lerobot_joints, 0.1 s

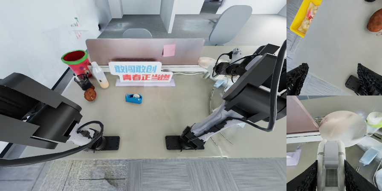R joints -46 98 79 -26 -37 -26, 391 -485 200, 82 1 -58, -4 -100 -7, 42. L joints 77 76 75 -75 15 47, 97 473 192, 29 16 -94, 48 -88 0, 92. Camera -77 -4 558, 59 0 -81, -1 -100 0
{"right_j1.pos": -45.8, "right_j2.pos": 98.3, "right_j3.pos": 78.6, "right_j4.pos": -26.1, "right_j5.pos": -36.6, "right_j6.pos": -26.3, "right_grip.pos": 45, "left_j1.pos": 77.2, "left_j2.pos": 76.3, "left_j3.pos": 74.6, "left_j4.pos": -74.6, "left_j5.pos": 14.9, "left_j6.pos": 46.6, "left_grip.pos": 98}

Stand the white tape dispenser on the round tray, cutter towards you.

{"right_j1.pos": -46.9, "right_j2.pos": 95.1, "right_j3.pos": 77.5, "right_j4.pos": -20.6, "right_j5.pos": -42.9, "right_j6.pos": -27.8, "right_grip.pos": 0, "left_j1.pos": 77.2, "left_j2.pos": 76.3, "left_j3.pos": 74.6, "left_j4.pos": -74.6, "left_j5.pos": 14.9, "left_j6.pos": 46.6, "left_grip.pos": 99}
